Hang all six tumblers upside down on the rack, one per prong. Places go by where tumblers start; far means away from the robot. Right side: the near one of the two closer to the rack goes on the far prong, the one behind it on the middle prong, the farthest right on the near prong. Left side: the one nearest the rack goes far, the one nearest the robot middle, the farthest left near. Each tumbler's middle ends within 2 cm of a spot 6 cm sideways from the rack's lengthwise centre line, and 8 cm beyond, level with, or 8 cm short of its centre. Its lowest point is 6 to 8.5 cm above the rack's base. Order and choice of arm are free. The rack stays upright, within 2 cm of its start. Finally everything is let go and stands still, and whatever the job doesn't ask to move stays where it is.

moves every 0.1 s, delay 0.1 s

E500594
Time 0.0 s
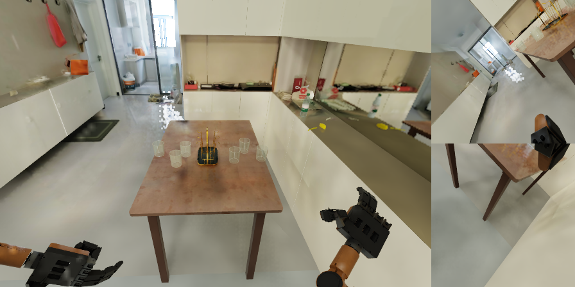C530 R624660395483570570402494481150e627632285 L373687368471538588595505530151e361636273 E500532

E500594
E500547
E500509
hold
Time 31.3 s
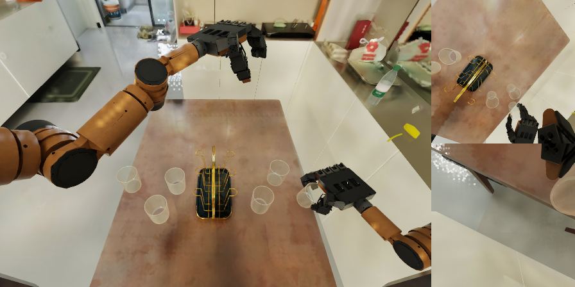C548 R598683344485599494470490405045e661617232 L525582401544589489517504598105e420590315 E500549

R500486500
R500486500
R500486500
R500487500
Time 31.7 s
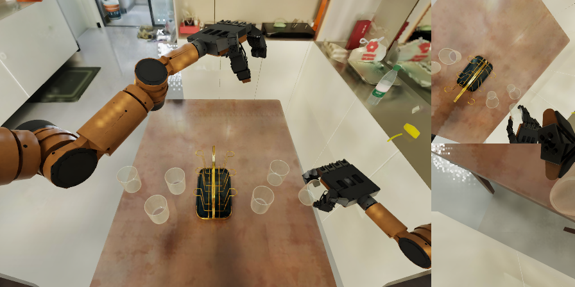C548 R598677344485599494469490405045e663615231 L525582401544589489517504598105e420590315 E500549

R500487500
R500489500
R500489500
R500487500
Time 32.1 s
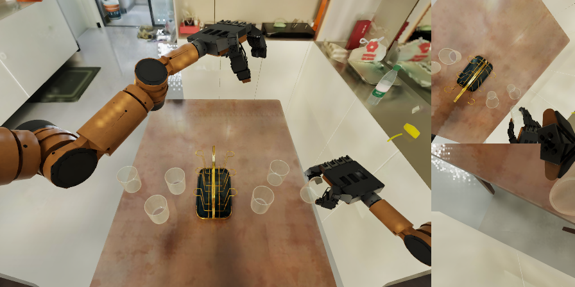C548 R598672344485599494470490405045e664614230 L525582401544589489517504598105e420590315 E500549

R500486500
R500486500
R500487500
R500487500
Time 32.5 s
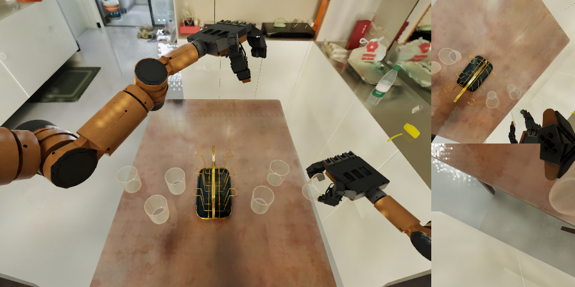C548 R598666344485599494469490405045e665613229 L525582401544589489517504598105e420590315 E500549

R500486500
R500489500
R500495500
hold
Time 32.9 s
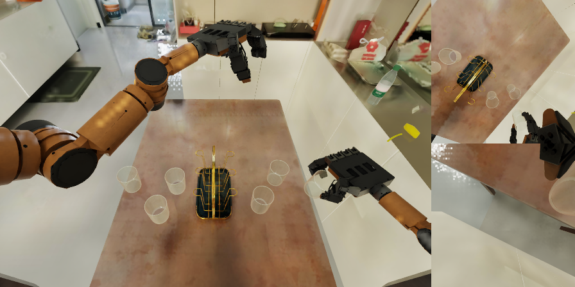C548 R598661344485599494469490405045e665612229 L525582401544589489517504598105e420590315 E500549

hold
hold
R501501503499501502500e499502501
R503503512497505506500e494508507
R503504524493510512500e487516514
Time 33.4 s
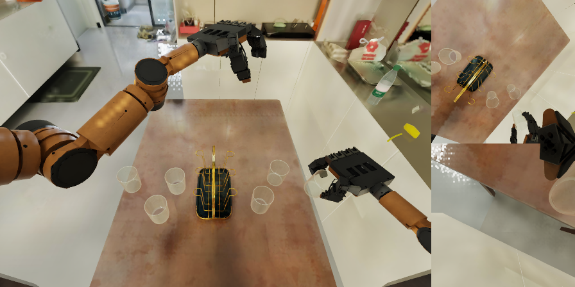C548 R598662345482598493468487406045e664613230 L525582401544589489517504598105e420590315 E500549

R502504534489513518500e482521523
R500501542487516524500e476524529
R493495547485518532500e470526535
R485487550484518537500e466524541
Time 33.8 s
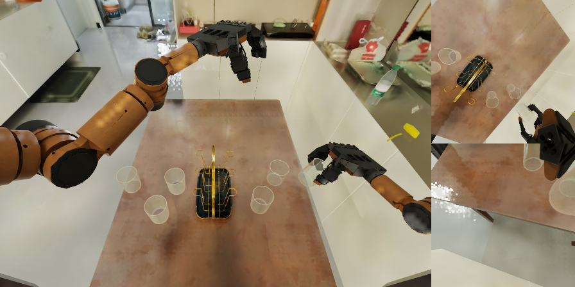C548 R598663361448584482458457420045e655622241 L525582401544589489517504598105e420590315 E500549

R476478551483517542500e463521546
R469467550482515545500e460517549
R462456548481512549500e458511551
R457446544481508550500e457505551
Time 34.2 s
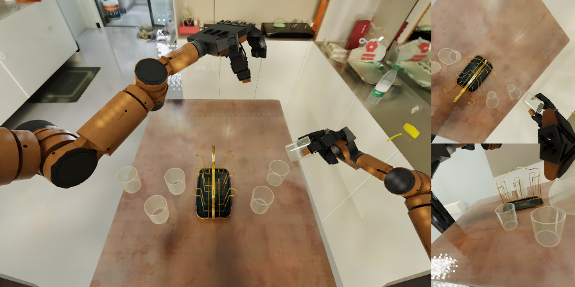C548 R586652382405525484486415449044e639630260 L525582401544589489517504598105e420590315 E500549

R457439538481504549500e458499549
R459434531483500546500e461494544
R462434523484497542500e465491539
R467439516486495536500e470489532
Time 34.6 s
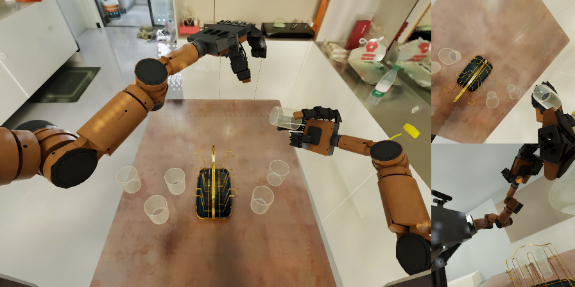C548 R568625397414450493550417476044e622629280 L525582401544589489517504598105e420590315 E500549

R474447511489495529500e476489525
R482460507492495521500e482491518
R489477503495496512500e490494511
R496492501498499504500e496498503
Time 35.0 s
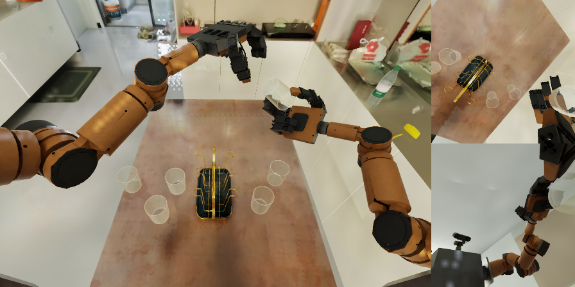C548 R558606401440420498580440493044e612625290 L525582401544589489517504598105e420590315 E500549

hold
hold
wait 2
R493495500e496499502
R475482501499499499500e488496506
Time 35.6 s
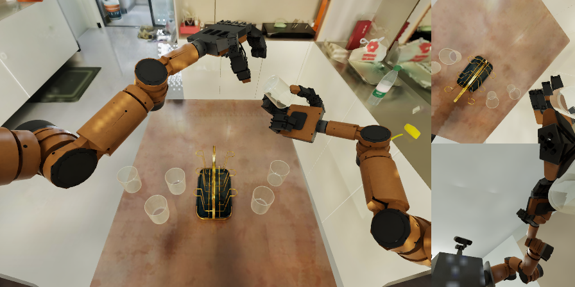C548 R557604401442419499581442494044e610624291 L525582401544589489517504598105e420590315 E500549

R458468502e480492510
R453459501500500499500e476490510
R458459498501501499500e478490509
R474472497e486493505
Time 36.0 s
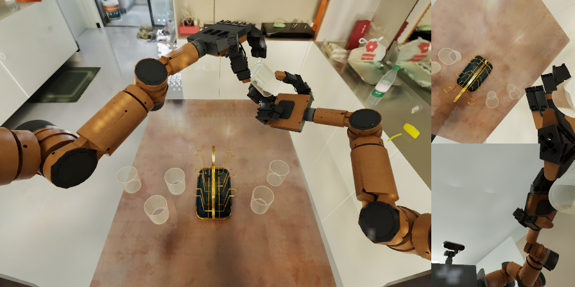C548 R540590402441420501580441495044e603621295 L525582401544589489517504598105e420590315 E500549

R490489498e494497502
R498498500
hold
hold
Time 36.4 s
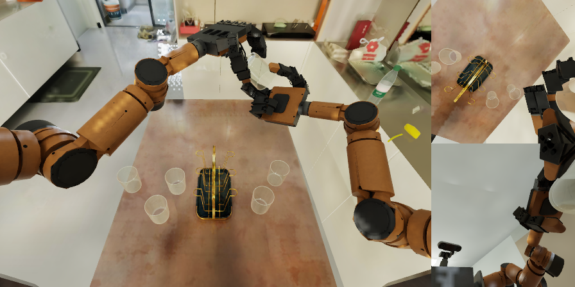C548 R536585401440420500580440494045e600620296 L525582401544589489517504598105e420590315 E500549

hold
L501499501500500499483
L501499502500500499483
L501499502
Re510503501 L501499502
Re512504502 L501499501
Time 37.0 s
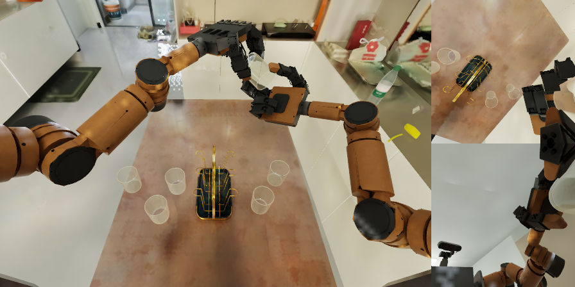C548 R536585401440420500580441494045e600620296 L525581402545589488517504598088e419589316 E500549

L501499501e492494509
L501499502e491493510
L499499502501500501460
L500499500500500500460
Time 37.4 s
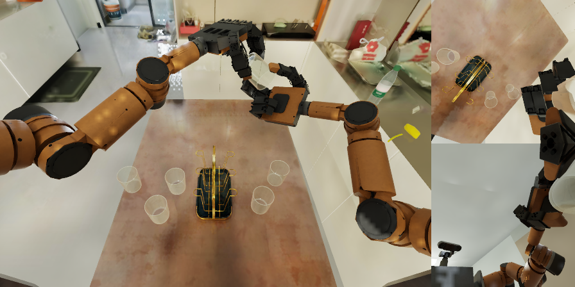C548 R535585401440420500580440494045e602620296 L526581402545589489517504598075e417587319 E500549

L500500500500500500484
hold
hold
hold
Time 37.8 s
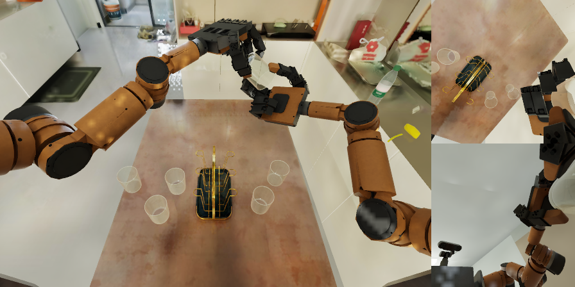C548 R535585401440420500580440494044e602620296 L526581402545589489517504598046e417587319 E500549

hold
R500500500500501500540
R500500500500501500540
R500501500500500500535
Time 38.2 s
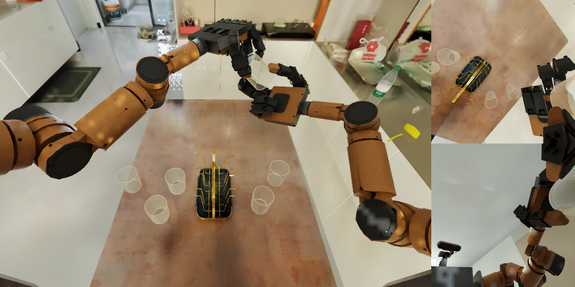C548 R536585401440420500580440493076e602620296 L526581402545589489517504598045e417587319 E500549

R500500500500500500523
R500500500500500500507
hold
hold
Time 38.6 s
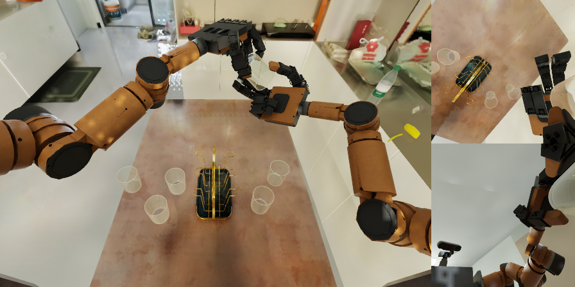C548 R535585401440420500580440493106e603621296 L526581402545589489517504598045e417587319 E500549

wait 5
R512513501e508504497
R540541502500499500500e525511490
R563559501e537515484
R556547501499502500500e531511485
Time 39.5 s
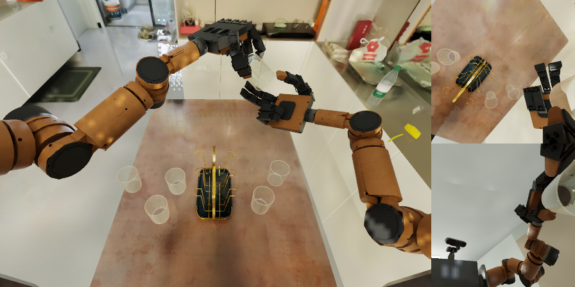C548 R547597401440420498580440494106e609623294 L526581402545589489517504598045e417587319 E500549

R525519501e513504493
R504504500
hold
hold
